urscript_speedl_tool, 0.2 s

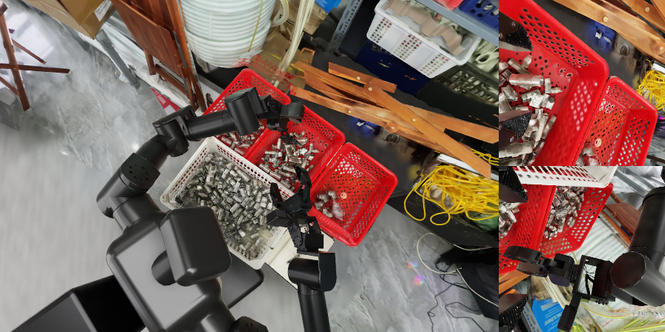R 111 1004 194, -26 33 91, 59 -69 42, 78. L 185 1127 361, 62 77 -13, -20 -1 -98, 43. Camera 1254, 0 98 20, 100 0 0

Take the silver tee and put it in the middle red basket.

speedl(in_tool([0.000, 0.000, 0.000, 0.00, 0.00, 0.00]), a=5) # right
rq_move(13) # right
speedl(in_tool([0.031, 0.000, -0.071, 0.00, 0.00, 0.00]), a=5) # left
rq_move(118) # left
